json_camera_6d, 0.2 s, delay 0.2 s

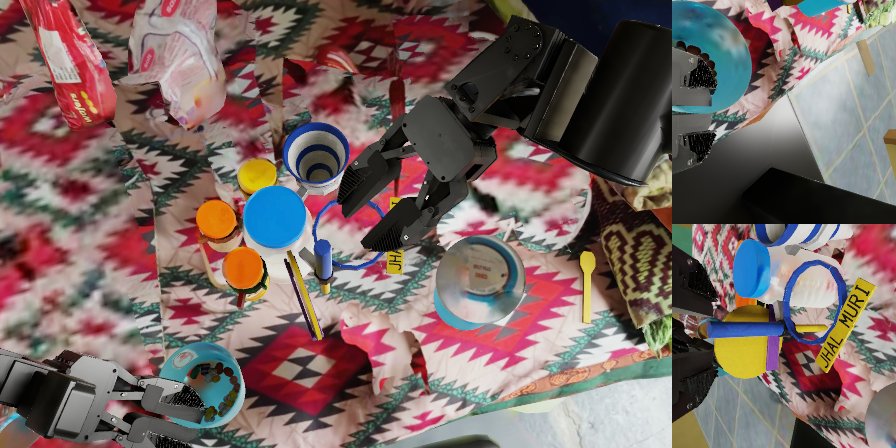R 28 0 657, -61 60 52, 50 80 -34, 31. L -170 228 690, 70 41 58, -29 91 -30, 7. Camera 865, 0 -35 -94
{"right": {"position": [0.028, 0.000, 0.657], "rotation": [0.617, -0.057, 0.785, 0.499, 0.799, -0.335], "gripper": 0.031}, "left": {"position": [-0.170, 0.228, 0.690], "rotation": [0.653, -0.037, -0.756, -0.290, 0.910, -0.295], "gripper": 0.007}}

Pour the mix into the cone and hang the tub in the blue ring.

{"right": {"position": [0.039, -0.003, 0.655], "rotation": [0.660, -0.020, 0.751, 0.443, 0.818, -0.367], "gripper": 0.032}, "left": {"position": [-0.162, 0.207, 0.670], "rotation": [0.656, -0.099, -0.749, -0.223, 0.922, -0.317], "gripper": 0.000}}
